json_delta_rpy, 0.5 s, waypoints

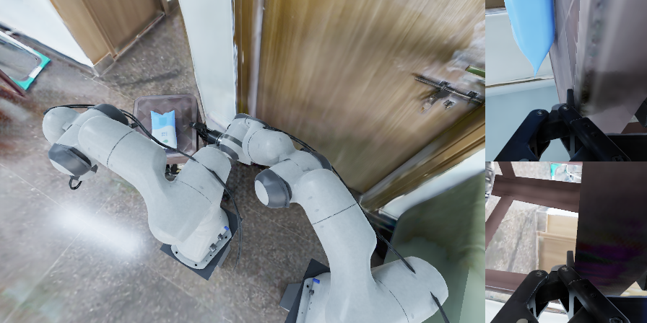R 353 561 506, 7 98 -16, -9 17 98, 59. L 214 789 511, 90 -38 -22, -17 16 -97, 59. Camera -118 28 1500, 39 22 -89, 49 -87 0

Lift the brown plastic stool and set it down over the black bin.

{"right": {"position": {"x": -5.6, "y": 5.6, "z": -4.5}, "rotation": {"roll": -0.1, "pitch": -1.4, "yaw": 1.1}, "grip": 0.22}, "left": {"position": {"x": -3.7, "y": 5.6, "z": -9.5}, "rotation": {"roll": 0.6, "pitch": -3.3, "yaw": 2.6}, "grip": 0.21}}
